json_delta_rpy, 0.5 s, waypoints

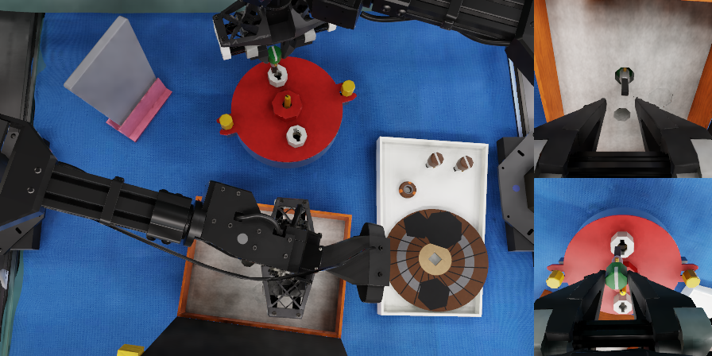R 176 -4 172, 0 2 -100, 29 -96 -2, 19. L -110 -21 93, 0 1 -100, -100 7 0, 27. Camera -141 -7 792, 21 2 -98, 1 -100 -2

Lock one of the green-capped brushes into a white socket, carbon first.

{"right": {"position": {"x": 1.5, "y": -5.1, "z": 0.6}, "rotation": {"roll": -0.4, "pitch": 0.0, "yaw": -0.7}, "grip": 0.00}, "left": {"position": {"x": -2.7, "y": -3.1, "z": 2.8}, "rotation": {"roll": -0.7, "pitch": 0.0, "yaw": 0.0}, "grip": 0.41}}
